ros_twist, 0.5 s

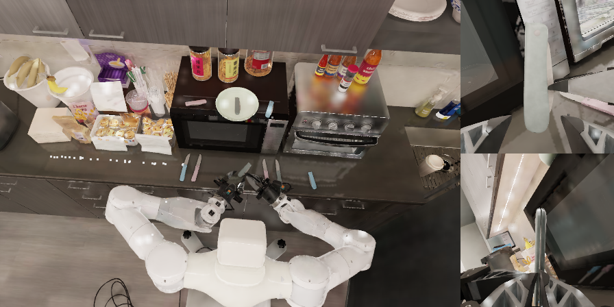R 437 -20 128, 49 82 29, 82 -32 -48, 1. L 433 16 115, 87 -43 -25, -49 -82 -30, 41. Camera -84 34 1216, 50 3 -87, 10 -100 2

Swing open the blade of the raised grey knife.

right_twist: {linear: {x: -0.002, y: -0.008, z: 0.002}, angular: {x: -0.09, y: 0.04, z: 0.07}}
right_gripper: {position: 0.000}
left_twist: {linear: {x: 0.001, y: -0.002, z: -0.002}, angular: {x: 0.14, y: -0.07, z: -0.09}}
left_gripper: {position: 0.044}
